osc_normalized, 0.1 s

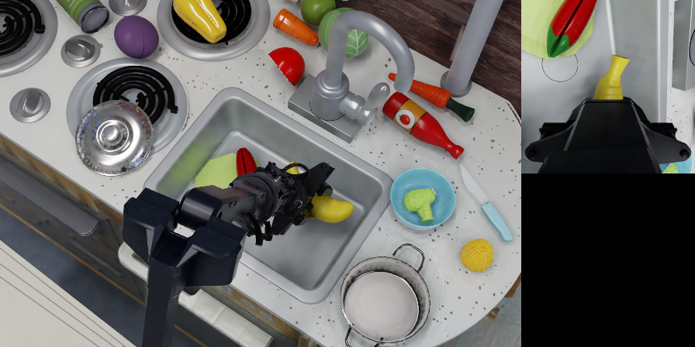R 342 35 60, 49 -6 -87, 86 -12 50, 31. Camera -22 -142 953, 36 25 -90, 57 -82 0

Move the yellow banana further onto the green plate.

[-0.057, 0.115, 0.030, 0.012, 0.048, -0.139, 1.00]
